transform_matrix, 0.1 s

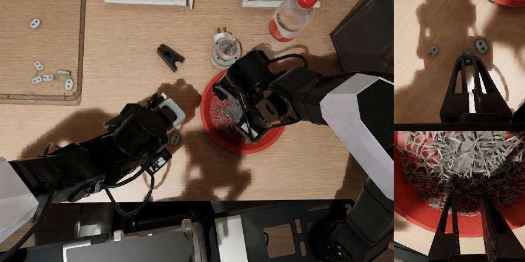R 240 -213 24, 0 1 -100, 67 -75 -1, 24. L 234 -23 84, 30 -44 -85, -82 -57 0, 8. Camera 149 -19 850, 10 -9 -99, -14 -99 8
right matrix: 0.746 0.666 -0.005 0.240 0.666 -0.746 0.012 -0.213 0.004 -0.012 -1.000 0.024; gripper: 0.024
left matrix: 0.479 -0.825 0.300 0.234 -0.697 -0.565 -0.442 -0.023 0.534 0.002 -0.845 0.084; gripper: 0.008

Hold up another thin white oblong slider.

right matrix: 0.805 0.593 -0.006 0.239 0.593 -0.805 0.013 -0.207 0.003 -0.014 -1.000 0.022; gripper: 0.025
left matrix: 0.479 -0.825 0.299 0.234 -0.698 -0.565 -0.440 -0.023 0.532 0.002 -0.847 0.084; gripper: 0.003
